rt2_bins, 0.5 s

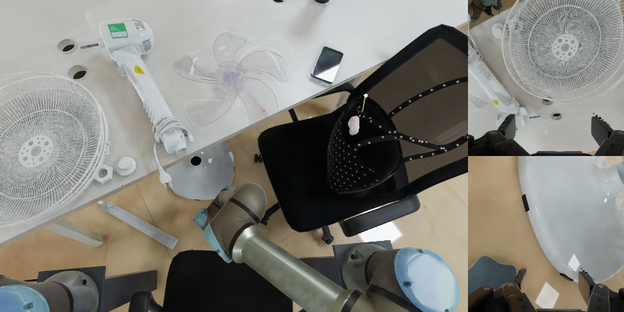R 343 6 72, 65 4 -76, 71 -38 59, 63. L 363 442 1166, 47 -1 -88, 1 100 0, 87. Camera 69 -2 1510, 36 -7 -93, -9 -100 4

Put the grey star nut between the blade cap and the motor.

0 97 131 120 178 169 60 31 128 128 128 128 128 128 1
